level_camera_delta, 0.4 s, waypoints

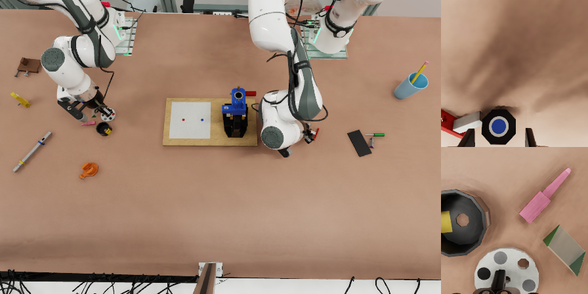R -480 918 459, 0 100 -1, -79 0 61, 0. L 349 900 396, 55 72 41, -59 -1 80, 51. Camera 936, 0 95 32, 100 0 0

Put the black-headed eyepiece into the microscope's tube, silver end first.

R499506501501499500500 L499507498498501502500
